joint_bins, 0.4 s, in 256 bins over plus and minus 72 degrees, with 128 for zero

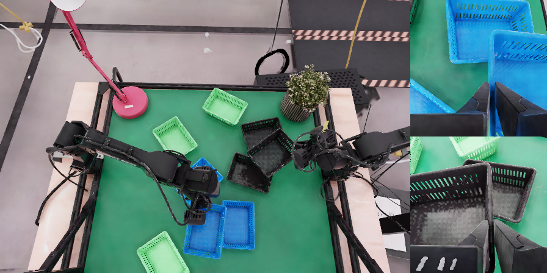R joints 19 35 35 -59 39 66, 56 -283 147, 47 58 -67, 59 -77 -24, 5. L joints -15 108 88 -38 7 -13, -149 10 145, -26 -47 -84, -96 13 23, 5. Camera -276 19 1004, 38 1 -92, 2 -100 0

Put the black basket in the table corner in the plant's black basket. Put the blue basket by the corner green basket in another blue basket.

87 143 125 151 125 121 0 135 162 174 116 127 127 0
